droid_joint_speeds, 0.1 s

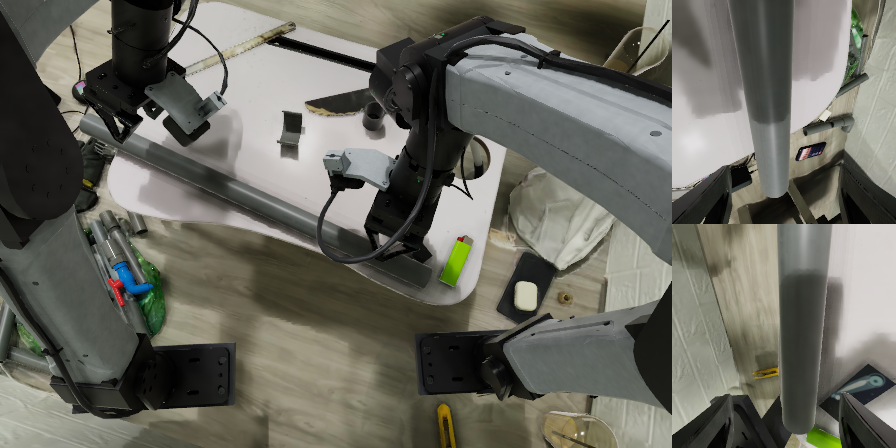R joints 24 97 62 -74 -21 -42, 169 -87 79, -43 21 -88, 78 -40 -47, 61. L joints -8 126 100 -86 -22 109, 344 250 77, -28 42 -86, -79 40 46, 62. Camera 74 -4 569, 22 -3 -97, -4 -100 2

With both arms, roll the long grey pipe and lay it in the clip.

[0.00, 0.01, 0.00, 0.00, 0.00, 0.00, 0.37, -0.01, 0.10, 0.07, -0.05, -0.02, -0.01, 0.37]
